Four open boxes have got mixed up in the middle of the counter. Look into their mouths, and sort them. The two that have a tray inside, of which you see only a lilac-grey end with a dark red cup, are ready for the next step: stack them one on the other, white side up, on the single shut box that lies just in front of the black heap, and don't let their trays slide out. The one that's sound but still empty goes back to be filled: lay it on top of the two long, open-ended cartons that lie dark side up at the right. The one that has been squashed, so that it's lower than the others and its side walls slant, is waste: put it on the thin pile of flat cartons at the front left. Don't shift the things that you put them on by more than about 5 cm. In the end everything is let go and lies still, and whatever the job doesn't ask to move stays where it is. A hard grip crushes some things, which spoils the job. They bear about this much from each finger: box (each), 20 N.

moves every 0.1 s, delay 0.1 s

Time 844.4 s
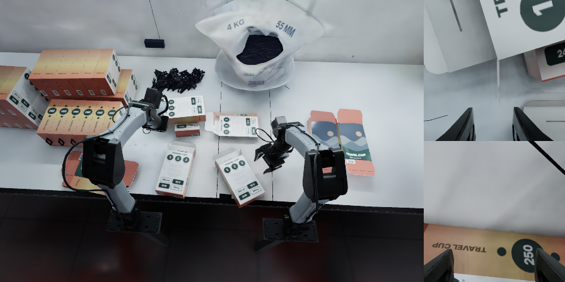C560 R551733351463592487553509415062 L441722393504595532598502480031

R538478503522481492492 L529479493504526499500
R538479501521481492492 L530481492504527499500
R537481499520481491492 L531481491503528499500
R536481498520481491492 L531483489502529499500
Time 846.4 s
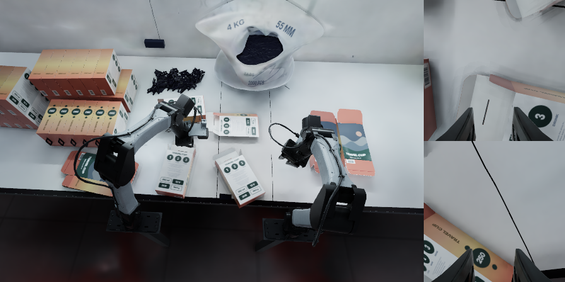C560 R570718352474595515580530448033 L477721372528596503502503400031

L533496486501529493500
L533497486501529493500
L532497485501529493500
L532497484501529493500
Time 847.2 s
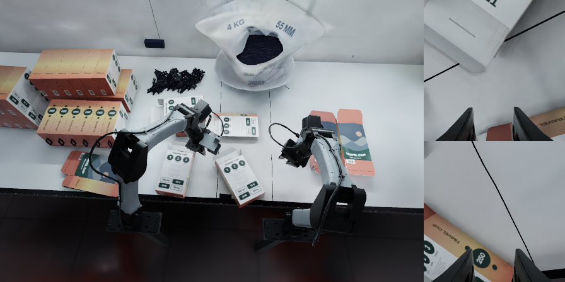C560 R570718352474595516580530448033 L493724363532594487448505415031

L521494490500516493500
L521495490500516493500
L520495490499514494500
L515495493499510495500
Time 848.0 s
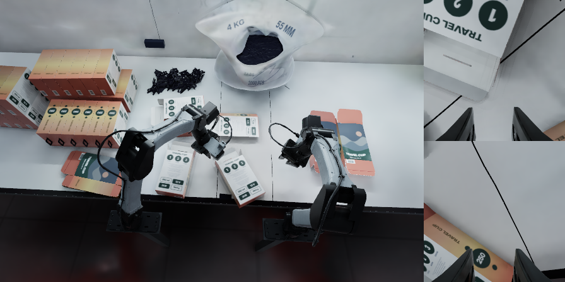C560 R570718352474595516580530448033 L499725360532593481431509428031

L514495494499508495500
L511494495499505495500
L509493495498503496500
L509493496498503496500
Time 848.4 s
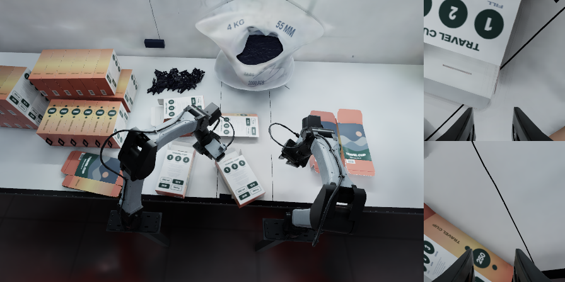C560 R570718352474595516580530448033 L500725359532593479427510432031

L509493496498502496500
L509494496498502496500
L507496496498501497500
L505497497
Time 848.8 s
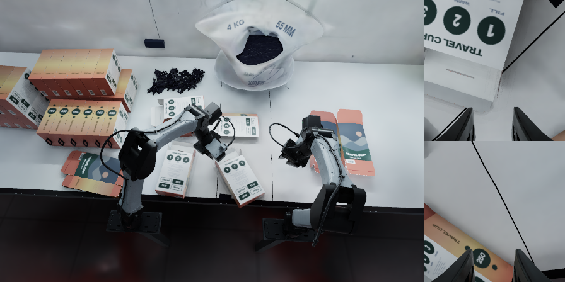C560 R570718352474595516580530448033 L501724358533592478427511433031

L502499499
hold
hold
hold
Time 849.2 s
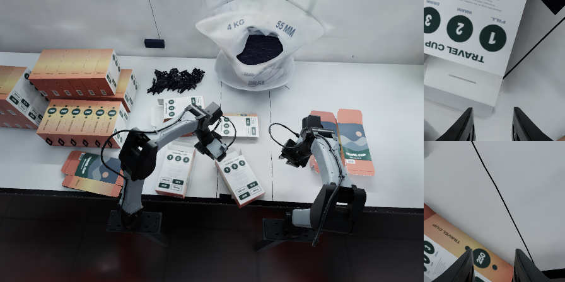C560 R570718352474595516580530448033 L502724358535591477427511433031

L500505500499503502500
L500511499498506503500
L501520499498510505500
L501524498497514506500
L501526498498514506500
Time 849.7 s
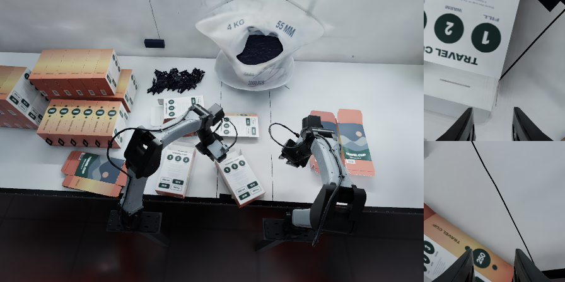C560 R570718352474595516580530448033 L502728357529591471422505437031

L501527499499513505500
L500528499501510504500
L500529498502506503500
L500527498502504502500
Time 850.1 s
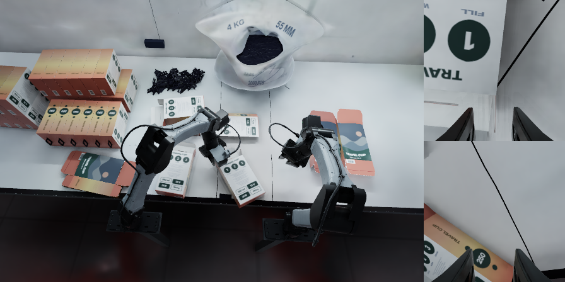C560 R570718352474595516580530448033 L504737356522591465415500447031

L496529494500502503500
L492524492499493504495
L490517492499485504495
L489508492498478504492
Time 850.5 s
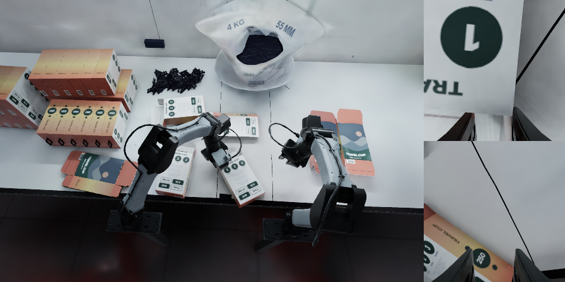C560 R570718352474595516580530448033 L505744355523591466416501446029

L491496494499474503492
L490496493498472504492
L490496493498471504493
L490497493498471503500
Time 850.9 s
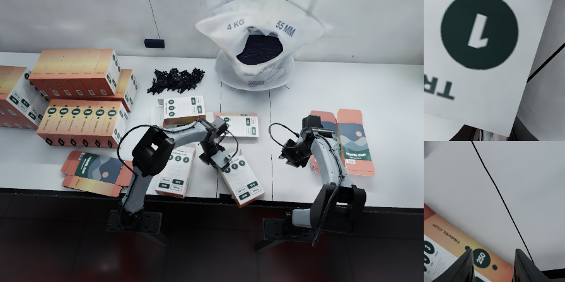C560 R570718352474595516580530448033 L504745354530591473432501427016

L490497493498471503500
L490497493498470504500
L490497493498470504500
L491497493499470504500
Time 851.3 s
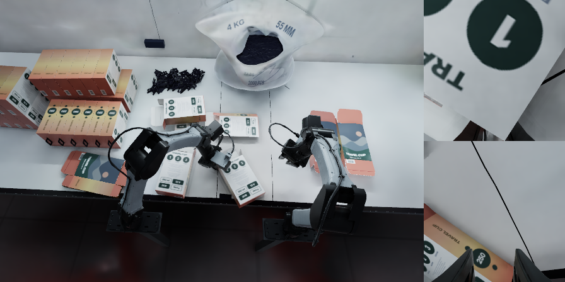C560 R570718352474595516580530448033 L504745353536591480451500413015

L491497494499470504500
L494497494499470504500
L497497495499470503500
L500497496500469503500
